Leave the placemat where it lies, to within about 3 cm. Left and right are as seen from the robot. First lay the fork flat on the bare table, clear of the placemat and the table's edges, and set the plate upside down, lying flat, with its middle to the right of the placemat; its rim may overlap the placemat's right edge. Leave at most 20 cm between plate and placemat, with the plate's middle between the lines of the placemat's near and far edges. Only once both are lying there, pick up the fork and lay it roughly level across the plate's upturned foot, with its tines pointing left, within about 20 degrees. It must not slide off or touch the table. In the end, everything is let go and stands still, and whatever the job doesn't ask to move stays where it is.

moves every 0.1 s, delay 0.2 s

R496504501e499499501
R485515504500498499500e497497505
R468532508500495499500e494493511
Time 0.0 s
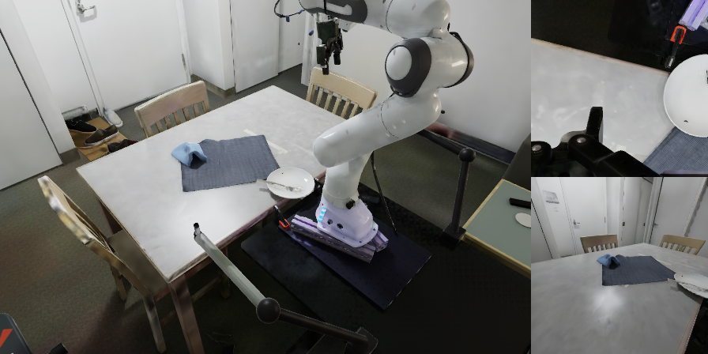C540 R560628545520598492445505417088e594578444

R449553510500492499500e490490518
R434573506500490498500e485486525
R426591497499489498500e480484529
R424603485499489498500e477484532
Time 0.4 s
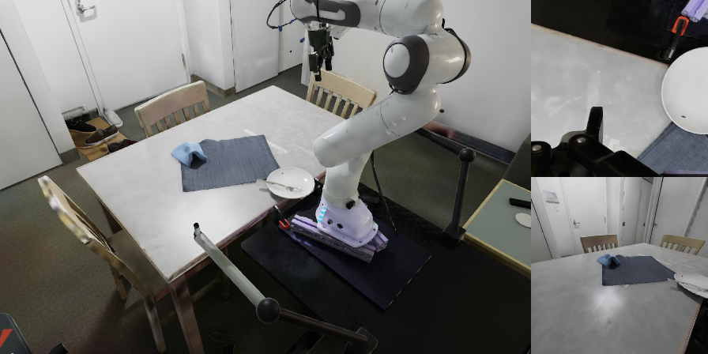C540 R551638547521598494451505413088e593576447

R430611472498489499500e474485532
R440612460498490499500e472486531
R453609450497491500500e471488529
R467600444497492500500e472491526
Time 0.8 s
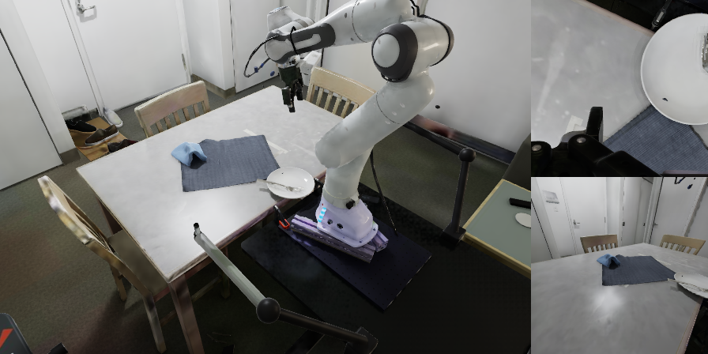C540 R529668543524597495463504407088e586572456

R479588443497494500500e473493522
R489573448498496500500e477495518
R495555457498498501500e482497513
R498536470e488498508
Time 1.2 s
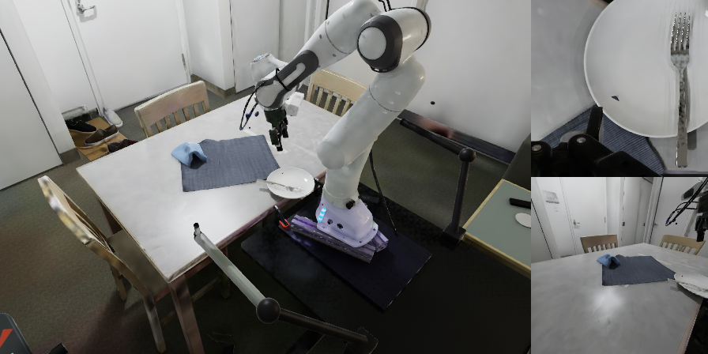C540 R519699527526596494473501404088e577569464

R498518483e495499503
R497507493
R495501497
R495500498
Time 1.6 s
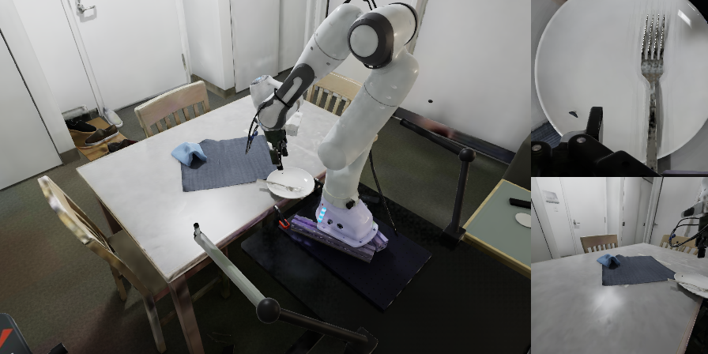C540 R519711518527596493476499403088e572568468

R496500498
R496500497
R497500497
R498500497
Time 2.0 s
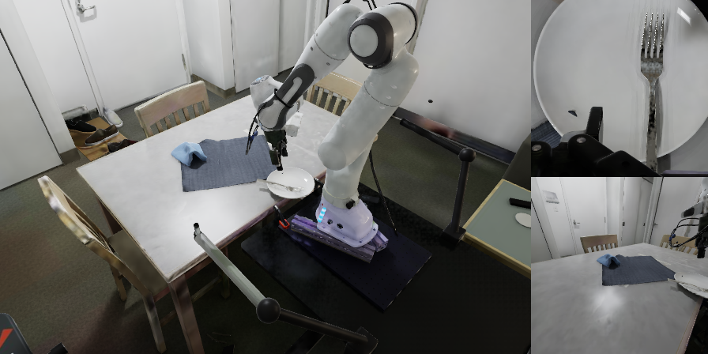C540 R519711518526596493475499403088e572568468

R499499498
hold
hold
hold
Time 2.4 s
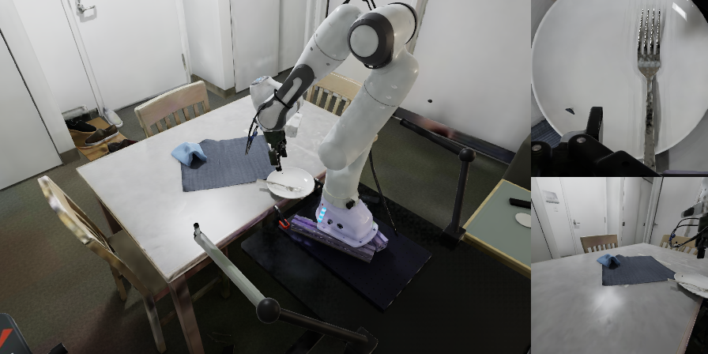C540 R518711517525597493474500403088e572568468

hold
hold
hold
hold
hold
